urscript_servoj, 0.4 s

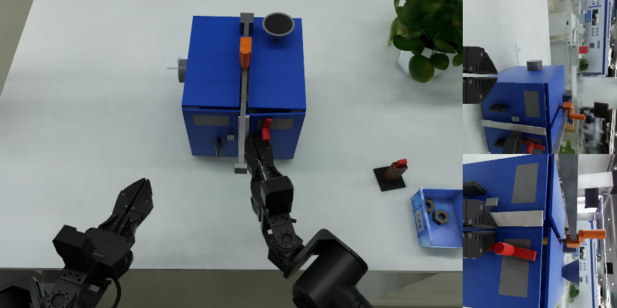R joints -11 -21 37 -111 -26 20 -29, 570 -27 138, 95 25 -17, 25 -97 -1, 5. L joints -31 86 -73 -138 58 -15 42, 441 186 184, 92 -28 -26, -29 -96 0, 4. Camera 159 4 871, 46 2 -89, 1 -100 -1
servoj([-0.1856, -0.3612, 0.6456, -1.9421, -0.4466, 0.3433, -0.5102]) # right
rq_move(243) # right
servoj([-0.5416, 1.4992, -1.2796, -2.4152, 1.0193, -0.2668, 0.7261]) # left
rq_move(246) # left

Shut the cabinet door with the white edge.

servoj([-0.1952, -0.3550, 0.6457, -1.9315, -0.4477, 0.3457, -0.5100]) # right
rq_move(247) # right
rq_move(248) # left
